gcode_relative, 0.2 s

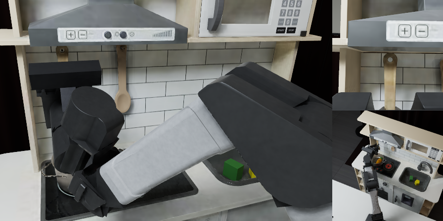R 529 247 220, 93 -6 37, -6 -100 1, 13. Camera -28 300 417, 83 -39 -39, -41 -91 5

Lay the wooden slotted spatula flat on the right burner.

G91 G1 X0.1 Y-0.3 Z-0.5 A0.0 B0.0 C0.0 S0.0
